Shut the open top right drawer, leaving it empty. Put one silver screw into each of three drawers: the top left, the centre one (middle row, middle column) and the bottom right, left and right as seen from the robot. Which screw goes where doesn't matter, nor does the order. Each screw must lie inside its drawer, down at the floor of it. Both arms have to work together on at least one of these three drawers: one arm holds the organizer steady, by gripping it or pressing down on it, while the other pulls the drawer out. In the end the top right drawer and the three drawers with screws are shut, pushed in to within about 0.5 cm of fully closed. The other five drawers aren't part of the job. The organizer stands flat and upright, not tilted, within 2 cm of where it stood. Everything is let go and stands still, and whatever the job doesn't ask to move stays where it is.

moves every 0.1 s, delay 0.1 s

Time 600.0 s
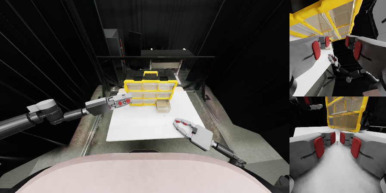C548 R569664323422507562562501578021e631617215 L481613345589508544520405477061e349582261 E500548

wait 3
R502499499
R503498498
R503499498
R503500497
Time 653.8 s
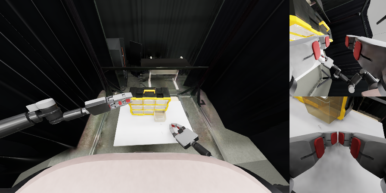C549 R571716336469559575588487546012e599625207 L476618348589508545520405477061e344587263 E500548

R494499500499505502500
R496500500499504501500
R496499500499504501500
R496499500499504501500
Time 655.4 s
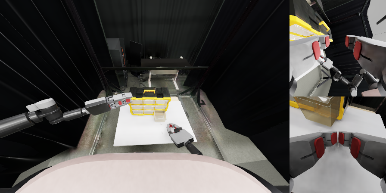C549 R566716337479561576595494531012e590624205 L476618348589508545520405477061e344587263 E500548

Re510502499
R498499500
R499499500
R499500499499501500500
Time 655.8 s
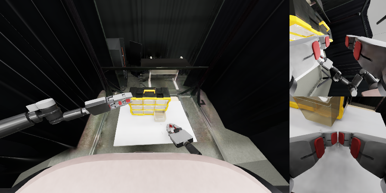C549 R565717336480562576596495529012e591625205 L476618348589508545520405477061e344587263 E500548

R499500499
Re496499499
Re493498499
hold
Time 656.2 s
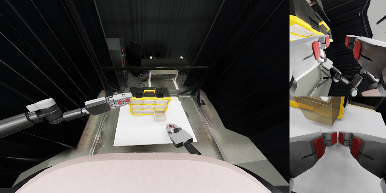C549 R565717336481563576596495529012e592625205 L476618348589508545520405477061e344587263 E500548

hold
hold
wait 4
R500492500e499492500 L500492500e500491500
R500485500e499485500 L500485500e500484500
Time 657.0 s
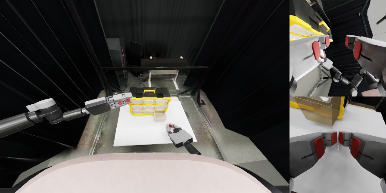C549 R565716336481563576596495529012e592624205 L476618348589508545520405477061e344586263 E500548

R500482500e499482500 L500481500e500481500
R500482500e499483500 L500482500e500482500
R500482501e500483500 L500482500e500482500
R500481501e500483500 L500482500e500482500
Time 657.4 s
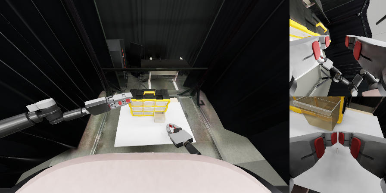C549 R564710334481562576596495527012e589618203 L475612347589508544520405477061e342580263 E500548

R500481500e500482499 L500482500e500482500
R500482500e499482499 L500481500e500481500
R500482500e500482500 L500481500e500482500
R500482500e500482500 L500482500e500482500
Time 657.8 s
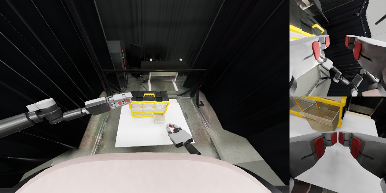C549 R563711335481562576596495528012e589619204 L474612347589508545520405477061e342581262 E500548

R500482500e500482499 L500482500e500482500
R500482500e500482499 L500482500e500482500
R500481500e500482499 L501482500e500482500
R500482500e500482499 L500482500e500482500
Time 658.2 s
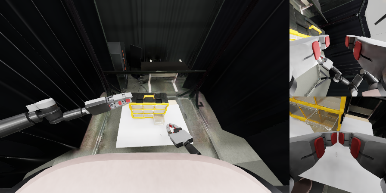C549 R565715335480562576596495529012e593623205 L476616347589508545521405477061e345585261 E500548

R500482500e500482499 L500481500e499481500
R500482500e499482499 L500482500e500481500
R500481500e499482499 L500482500e500482500
R500482500e500482499 L500482500e500482500
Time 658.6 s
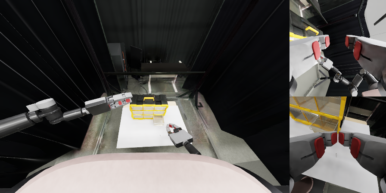C549 R564710336481562576596495529012e591618205 L475611348589508545520405477061e343580263 E500548

R500482500e500483500 L500482500e500482500
R500482500e500482500 L500482500e500482500
R500481500e500482499 L500481500e500482500
R500482500e500482499 L500481500e500481500
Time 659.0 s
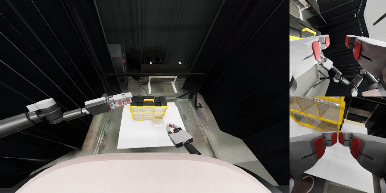C548 R563712335481562576596495528012e590620204 L474613347589508545520405477061e342582262 E500548

R500482500e500482500 L500482500e500482500
R500482500e500482500 L501482500e500482500
R500481500e500482499 L501481500e500482500
R500482500e500483499 L500482500e499482500
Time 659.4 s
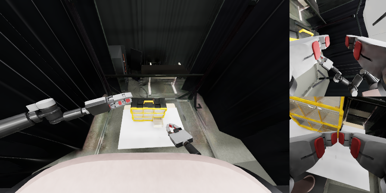C548 R563710330482562576596495527012e587618199 L474612344590508544520405477061e341580261 E500548

R500482500e499483499 L500482499e499481500
R500482500e499482500 L500482500e499481500
R501482500e500482500 L500482500e500482500
R501487500e500488500 L500487500e500487500
